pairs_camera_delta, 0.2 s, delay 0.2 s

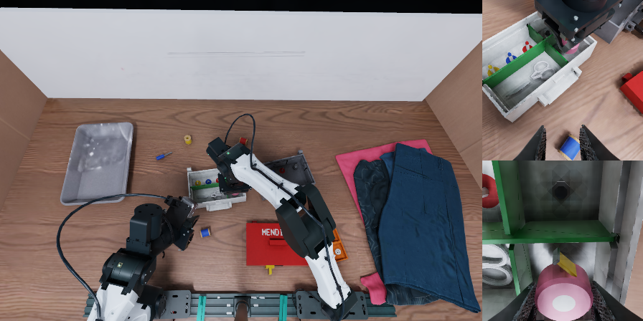R -21 99 879, -2 42 91, 99 -13 8, 33. L -135 158 725, 46 -23 86, 82 47 -31, 21. Camera 876, 1 -45 -89

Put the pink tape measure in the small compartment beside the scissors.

R: position x=+0 y=+6 z=+8 rotation rx=-0.9 ry=+0.5 rz=-0.2 grip=-6 | L: position x=+0 y=+0 z=+0 rotation rx=+0.0 ry=+0.1 rz=-0.1 grip=-1
